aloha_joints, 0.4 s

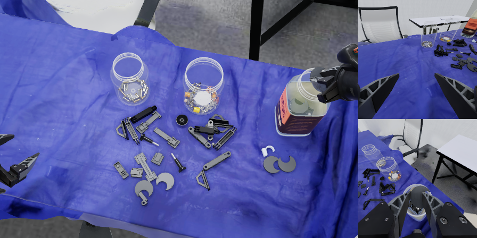R joints -23 -51 59 -58 -6 46 77, 622 -265 251, 46 46 -76, 72 -69 2, 24. L joints 102 -74 -139 -113 17 36 -82, 355 394 117, 75 -33 -57, -40 -92 1, 80. Camera 116 -52 1025, 40 9 -91, 22 -98 0
[1.778, -1.300, -2.429, -1.981, 0.296, 0.630, -1.433, 1.00, -0.402, -0.897, 1.028, -1.011, -0.100, 0.811, 1.343, 0.30]

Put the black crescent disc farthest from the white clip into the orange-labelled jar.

[1.778, -1.300, -2.429, -1.981, 0.296, 0.630, -1.433, 1.00, -0.455, -0.901, 1.052, -1.017, -0.085, 0.793, 1.310, 0.44]
